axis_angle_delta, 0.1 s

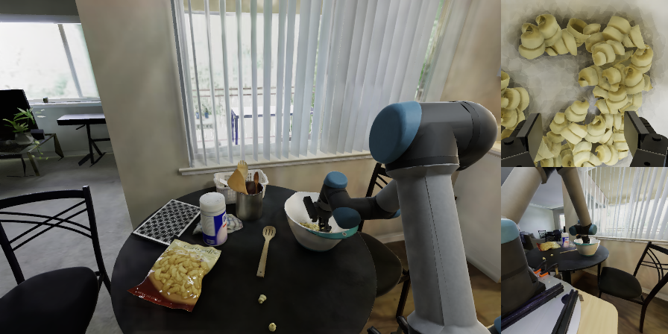R 637 17 75, 31 -4 -95, 94 -11 31, 61. Camera -97 527 744, 88 -25 -41, -27 -96 0

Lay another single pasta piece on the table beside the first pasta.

position: -0.1 0.3 -0.1; rotation: 0.30 0.82 -0.49 3.4; gripper: 2.4
